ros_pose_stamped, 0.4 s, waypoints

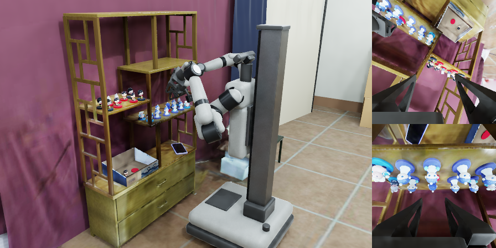R 483 -35 568, 64 0 -77, 2 100 1, 50. L 286 250 727, 77 -3 -63, -32 85 -42, 88. Camera -720 1542 1115, 54 -77 -34, -82 -57 0
right_pose: {position: {x: 0.4829, y: -0.0354, z: 0.5676}, orientation: {x: 0.009, y: 0.941, z: 0.002, w: 0.337}}
right_gripper: {position: 0.0503}
left_pose: {position: {x: 0.2863, y: 0.2500, z: 0.7268}, orientation: {x: -0.243, y: 0.871, z: -0.128, w: 0.408}}
left_gripper: {position: 0.0885}

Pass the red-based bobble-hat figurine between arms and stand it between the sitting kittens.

right_pose: {position: {x: 0.5277, y: -0.0367, z: 0.5065}, orientation: {x: 0.007, y: 0.949, z: 0.000, w: 0.315}}
right_gripper: {position: 0.0496}
left_pose: {position: {x: 0.2870, y: 0.2499, z: 0.7250}, orientation: {x: -0.243, y: 0.871, z: -0.129, w: 0.408}}
left_gripper: {position: 0.0892}
